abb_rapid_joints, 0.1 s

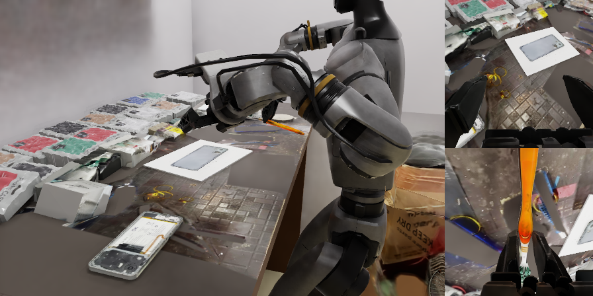R joints -67 -86 71 6 -46 -63 19, 255 -217 55, 18 25 -95, 5 96 26, 15. L joints 30 63 63 -36 -69 60 -42, 215 221 162, 70 -53 -49, -56 -83 10, 82. Camera -87 790 339, 41 -85 -33, -90 -43 1
T_ROB_R: MoveAbsJ [-67.2,-85.7,71.1,6.0,-46.2,-63.4,18.6], vmax, fine, tool0;
T_ROB_R: g_MoveTo 14.7;
T_ROB_L: MoveAbsJ [29.7,62.6,63.4,-36.5,-68.5,59.7,-42.2], vmax, fine, tool0;
T_ROB_L: g_MoveTo 81.8;

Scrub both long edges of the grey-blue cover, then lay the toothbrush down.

T_ROB_R: MoveAbsJ [-65.0,-88.7,69.9,2.0,-43.1,-58.0,16.7], vmax, fine, tool0;
T_ROB_R: g_MoveTo 0.0;
T_ROB_L: MoveAbsJ [28.1,63.2,57.2,-35.2,-67.3,54.8,-41.3], vmax, fine, tool0;
